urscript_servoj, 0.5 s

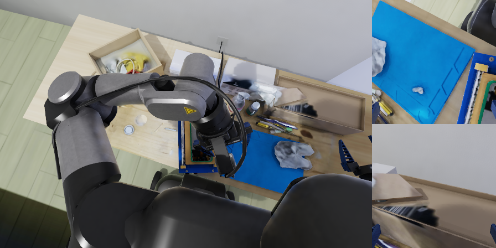R joints 19 -26 -44 -107 74 -62 19, 344 -401 204, 89 39 -24, 40 -92 -1, 101. L joints -56 53 -38 -133 -82 -79 -20, 205 10 237, -23 -53 -82, -50 78 -36, 101. Camera 127 127 769, 21 5 -98, 27 -96 1
servoj([0.3288, -0.4471, -0.7607, -1.8592, 1.2853, -1.0811, 0.3403]) # right
rq_move(0) # right
servoj([-0.9840, 0.9294, -0.6686, -2.3128, -1.4325, -1.3872, -0.3576]) # left
rq_move(0) # left

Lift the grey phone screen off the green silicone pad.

servoj([-1.1096, 0.9793, -0.8031, -2.3451, -1.4503, -1.3972, -0.3699]) # left
